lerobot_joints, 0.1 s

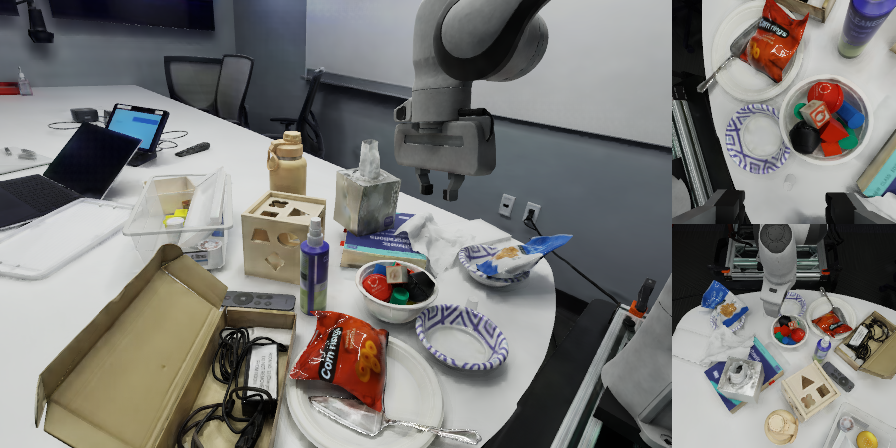R joints 17 -13 -13 -153 2 129 -22, 362 41 248, -20 6 -98, 92 -32 -21, 45. Camera 81 568 459, 62 -64 -44, -70 -71 6
{"j1.pos": 17.3, "j2.pos": -13.1, "j3.pos": -12.8, "j4.pos": -153.2, "j5.pos": 1.6, "j6.pos": 129.2, "j7.pos": -21.8, "grip.pos": 58}

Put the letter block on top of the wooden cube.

{"j1.pos": 20.0, "j2.pos": -3.0, "j3.pos": -13.8, "j4.pos": -148.4, "j5.pos": 6.5, "j6.pos": 131.3, "j7.pos": -38.3, "grip.pos": 58}
